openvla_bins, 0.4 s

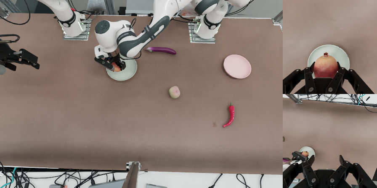R -449 -102 551, 2 27 96, -100 6 0, 89. L -162 -183 934, 0 32 95, -85 -50 17, 76. Camera 932, 0 -32 -95

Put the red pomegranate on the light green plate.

128 128 128 128 128 128 255 126 134 152 128 128 128 102
